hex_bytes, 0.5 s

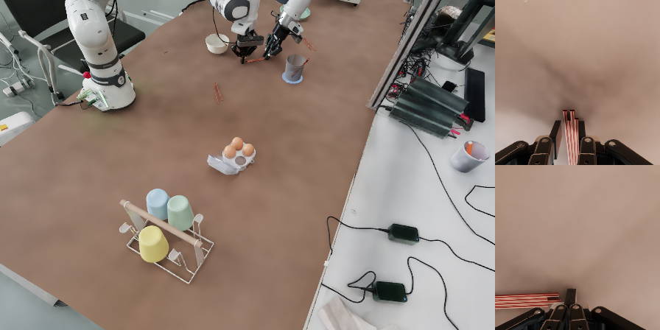R 28 858 1235, -5 100 -2, -94 -5 -33, 0. L 150 856 1282, -42 90 -14, 33 0 -94, 22. Camera 871, 5 82 58, 100 -6 0

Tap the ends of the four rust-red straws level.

8087FD8037FF7F98028A1800800800800800800BEB
